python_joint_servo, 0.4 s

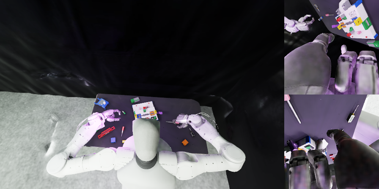R joints 144 -79 -68 110 -114 1 31, 346 -272 168, -11 14 -98, -77 -64 0, 21, tips -38 -80 198, -34 -106 195, -18 -75 99, 1 -78 91, 19 -87 80. L joints 112 -107 -23 129 -60 20 -11, 341 236 267, 0 -73 -68, 96 20 -21, 31, tips -44 76 197, -42 115 198, -17 75 101, 3 76 93, 21 82 84. Camera -86 36 1324, 53 2 -85, 8 -100 2
right.servo_j([2.509, -1.377, -1.183, 1.918, -1.984, 0.018, 0.545])
right.gripper.move(0.021)
right.move_thumb(-0.038, -0.080, 0.198)
right.move_index(-0.034, -0.106, 0.195)
right.move_middle(-0.018, -0.075, 0.099)
right.move_ring(0.001, -0.078, 0.091)
right.move_little(0.019, -0.087, 0.080)
left.servo_j([1.963, -1.859, -0.399, 2.247, -1.056, 0.353, -0.187])
left.gripper.move(0.031)
left.move_thumb(-0.044, 0.076, 0.197)
left.move_index(-0.042, 0.115, 0.198)
left.move_middle(-0.017, 0.075, 0.101)
left.move_ring(0.003, 0.076, 0.093)
left.move_little(0.021, 0.082, 0.084)

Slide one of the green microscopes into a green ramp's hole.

right.gripper.move(0.023)
right.move_thumb(-0.038, -0.080, 0.197)
left.servo_j([1.950, -1.946, -0.392, 2.268, -1.049, 0.357, -0.232])
left.gripper.move(0.034)
left.move_thumb(-0.044, 0.077, 0.197)
left.move_index(-0.042, 0.114, 0.197)
